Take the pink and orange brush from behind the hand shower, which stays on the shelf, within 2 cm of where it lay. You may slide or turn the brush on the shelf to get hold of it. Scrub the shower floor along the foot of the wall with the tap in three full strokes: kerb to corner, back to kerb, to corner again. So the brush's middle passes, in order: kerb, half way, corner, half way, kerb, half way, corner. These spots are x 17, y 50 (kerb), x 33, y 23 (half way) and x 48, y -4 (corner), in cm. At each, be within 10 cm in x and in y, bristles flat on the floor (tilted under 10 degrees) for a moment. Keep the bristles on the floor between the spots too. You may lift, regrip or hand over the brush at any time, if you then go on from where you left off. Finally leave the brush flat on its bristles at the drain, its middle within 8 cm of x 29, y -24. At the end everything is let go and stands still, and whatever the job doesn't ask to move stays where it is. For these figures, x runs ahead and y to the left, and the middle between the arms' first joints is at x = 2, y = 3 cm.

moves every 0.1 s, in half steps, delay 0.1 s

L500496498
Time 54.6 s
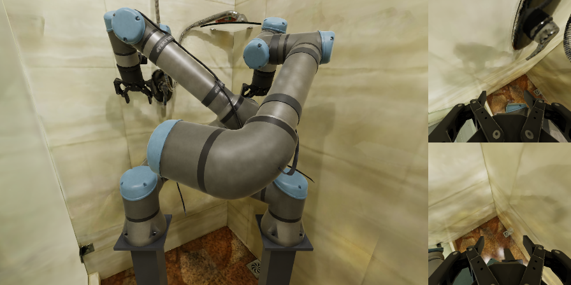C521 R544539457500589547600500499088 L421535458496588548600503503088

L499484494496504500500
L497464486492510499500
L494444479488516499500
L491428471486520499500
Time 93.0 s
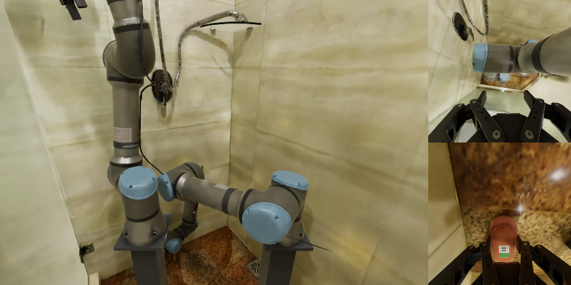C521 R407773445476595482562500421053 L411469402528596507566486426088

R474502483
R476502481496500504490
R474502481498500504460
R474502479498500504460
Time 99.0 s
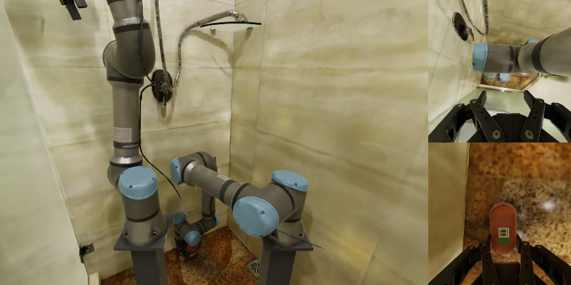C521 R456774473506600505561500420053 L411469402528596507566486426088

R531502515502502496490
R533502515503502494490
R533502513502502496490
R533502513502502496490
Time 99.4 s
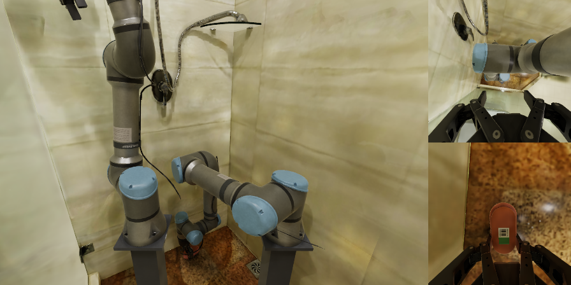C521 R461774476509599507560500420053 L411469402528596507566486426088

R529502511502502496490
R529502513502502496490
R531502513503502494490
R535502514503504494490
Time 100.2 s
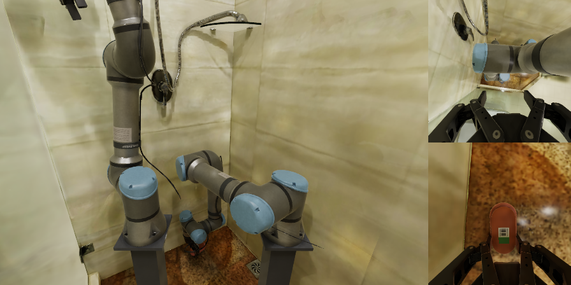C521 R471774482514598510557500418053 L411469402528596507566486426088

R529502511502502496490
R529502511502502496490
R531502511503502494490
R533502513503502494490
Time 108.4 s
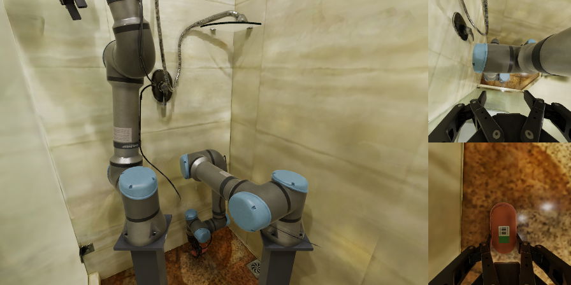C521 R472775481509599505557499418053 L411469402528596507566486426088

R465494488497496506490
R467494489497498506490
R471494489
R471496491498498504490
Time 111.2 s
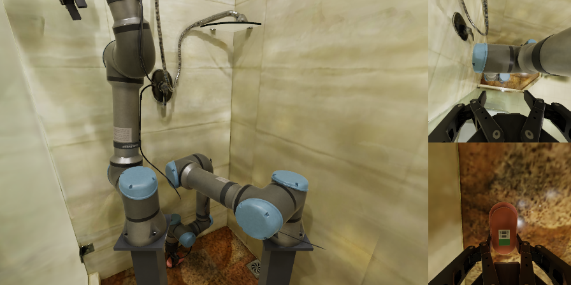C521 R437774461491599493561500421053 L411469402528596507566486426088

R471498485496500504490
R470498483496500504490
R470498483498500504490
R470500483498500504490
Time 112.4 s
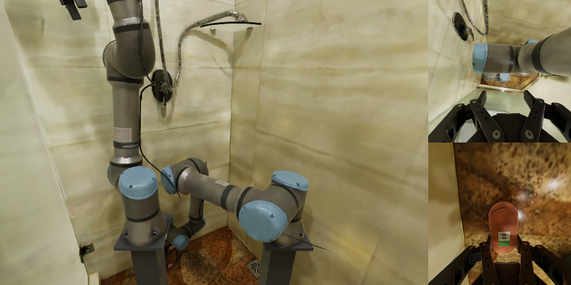C521 R422773453484598488561500421053 L411469402528596507566486426088

R470500483495500506490
R470500483
R473498485497500506490
R471498485
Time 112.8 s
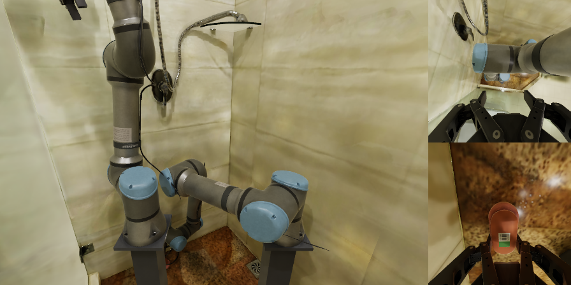C521 R417773450482597486561500421053 L411469402528596507566486426088

R471498485498500504490
R468498483496500504490
R470498483495500506490
R470498483495500506490
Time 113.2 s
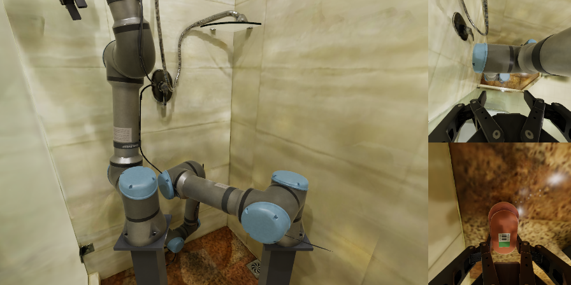C521 R412773447480597484561500421053 L411469402528596507566486426088

R470500483
R470500483498500504490
R474500483
R473498485498500504490
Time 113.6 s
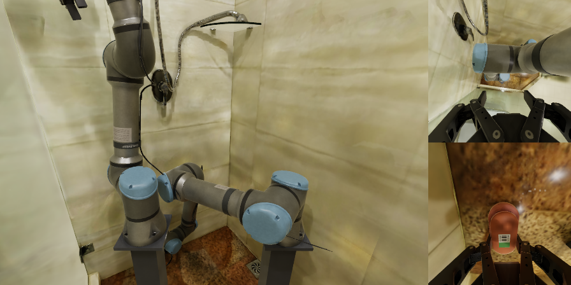C521 R406773444477596482561500421053 L411469402528596507566486426088

R471498485498500504490
R470498483495500506490
R470498481495500506490
R470498483
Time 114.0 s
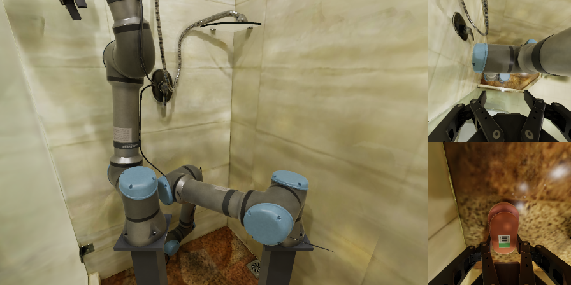C521 R402773441475595480561500421053 L411469402528596507566486426088

R468498483498500504490
R470498483498500504490
R473498485
R481500490
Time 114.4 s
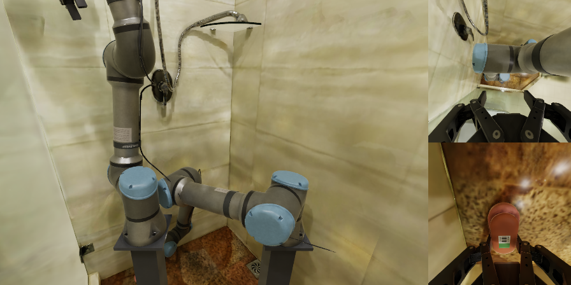C521 R396773438473594479561500421053 L411469402528596507566486426088

R487500493498500502490
R504500502500500498490
R519500510505500494490
R530500517507500491490
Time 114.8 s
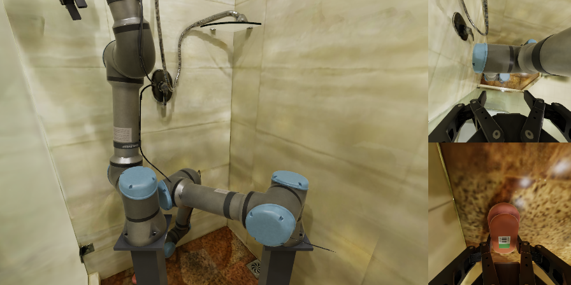C521 R395773437473594478561500421053 L411469402528596507566486426088

R528498521507500491490
R528498519507500491490
R528496521507500491490
R528496519509500491490
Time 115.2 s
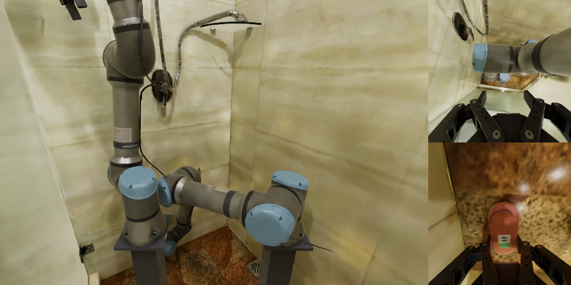C521 R401774440478596483561499421053 L411469402528596507566486426088

R522496518507500493490
R522496518507500495490
R522496518
R526496521504500496490
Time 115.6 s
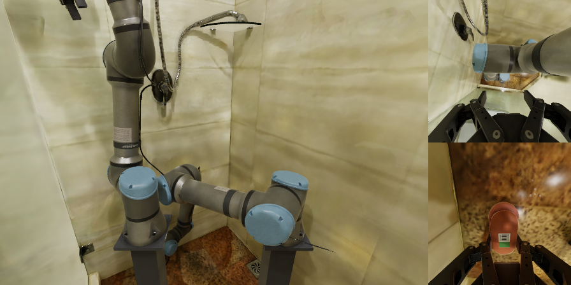C521 R406774443483598486561500421053 L411469402528596507566486426088

R524496521
R526496519504500496490
R526496521502500496490
R526496519504500496490
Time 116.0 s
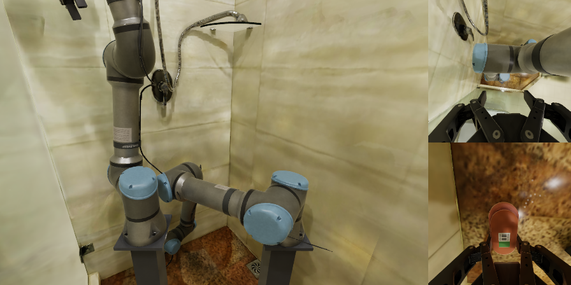C521 R411774446485598488561500421053 L411469402528596507566486426088

R522496518
R522496518504500496490
R522496520
R524496521502500496490
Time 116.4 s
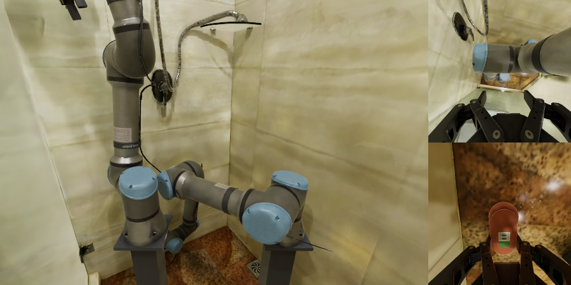C521 R416774449487599490561500421053 L411469402528596507566486426088

R526496519502500496490
R526496519504500496490
R526496521504500496490
R526494521504500496490
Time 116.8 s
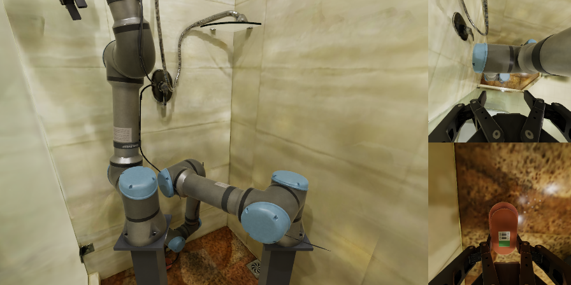C521 R421774452490599492561499421054 L411469402528596507566486426088

R522494518
R522494518504500496490
R520496520
R524496521504500496490
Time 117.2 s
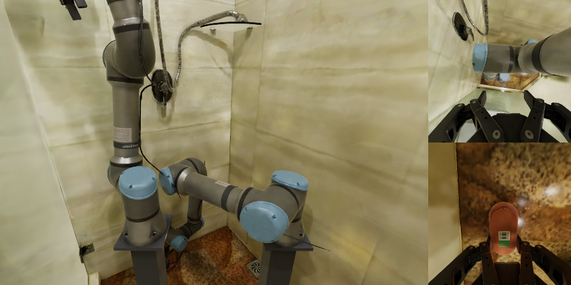C521 R426774455492599493561499421054 L411469402528596507566486426088

R524496521
R526496521504500496490
R526496521504500496490
R526494521504500496490
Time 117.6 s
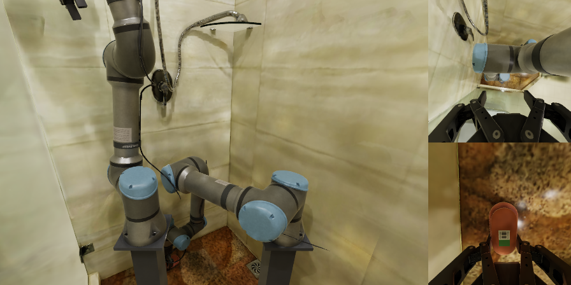C521 R431774458495600495561500421054 L411469402528596507566486426088

R522494518
R520496520502500496490
R522496520504500496490
R526496521504500496490
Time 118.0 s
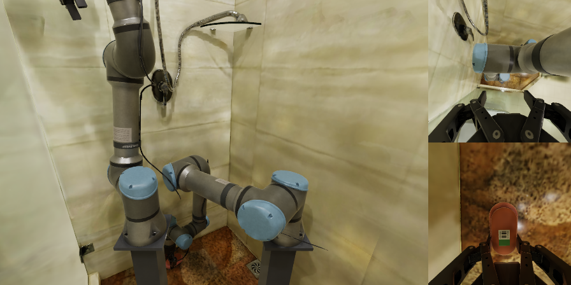C521 R436774460497600497561499421054 L411469402528596507566486426088

R526494521504500496490
R524496521
R524496523504500496490
R526496521
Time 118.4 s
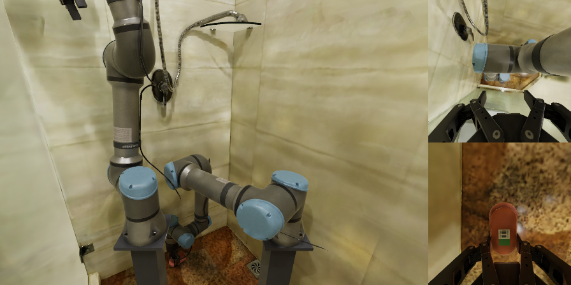C521 R441774463500600499561499421053 L411469402528596507566486426088

R522496518504500496490
R524496517
R522496520504500496490
R526496521504500496490
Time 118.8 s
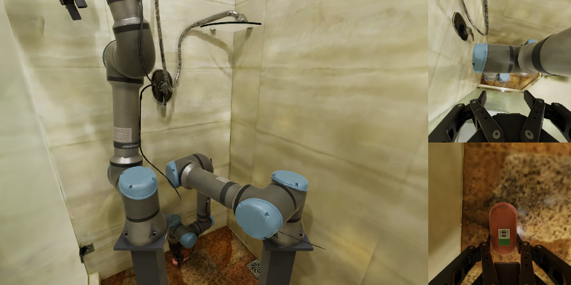C521 R446774466502600501561500421053 L411469402528596507566486426088

R526496521504500496490
R528496519504500496490
R526496521504502496490
R526496521504502496490
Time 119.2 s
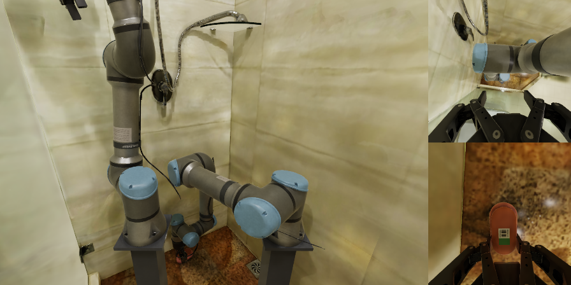C521 R451774469504600503561500421053 L411469402528596507566486426088

R522496518
R522496518502500496490
R522498518
R526498521505502494490
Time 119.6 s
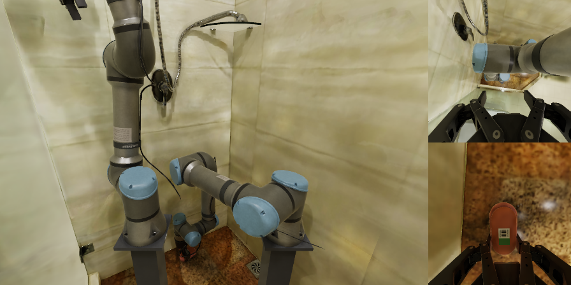C521 R456774472506600505561500421054 L411469402528596507566486426088

R528496519504502496490
R528498519504502496490
R530498517502502496490
R528500519502502496490
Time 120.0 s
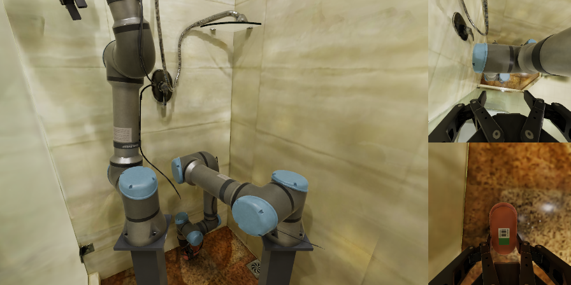C521 R461774475509599507560500420054 L411469402528596507566486426088

R527500515502502496490
R524500517502502496490
R527498515502502496490
R529500515502502496490
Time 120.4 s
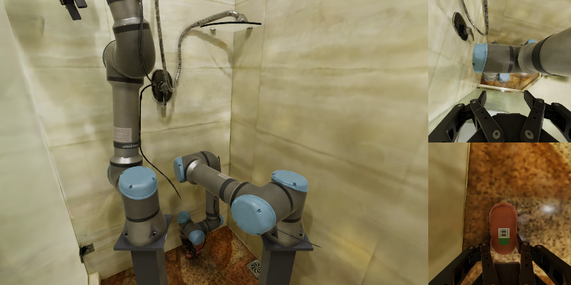C521 R466774478511599508559500419054 L411469402528596507566486426088

R531500515504502496490
R528500517504502496490
R530500517503502494490
R530500517503502494490
